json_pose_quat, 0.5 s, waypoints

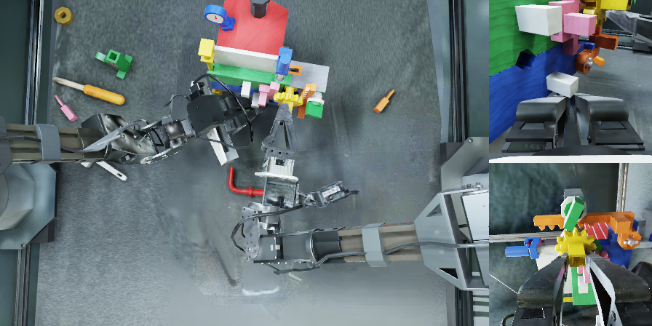R 126 -61 160, 98 -18 2, 2 2 -100, 15. L 157 -24 73, 35 -91 -23, -93 -36 0, 0. Camera 2 -2 719, 8 1 -100, -1 -100 -1
{"right": {"position": [0.126, -0.061, 0.160], "rotation": [0.462, -0.443, 0.544, -0.543], "gripper": 0.015}, "left": {"position": [0.157, -0.024, 0.073], "rotation": [0.350, 0.648, -0.442, 0.512], "gripper": 0.000}}

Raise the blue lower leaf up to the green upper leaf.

{"right": {"position": [0.131, -0.062, 0.160], "rotation": [0.462, -0.442, 0.545, -0.542], "gripper": 0.000}, "left": {"position": [0.157, -0.025, 0.073], "rotation": [0.352, 0.646, -0.445, 0.511]}}
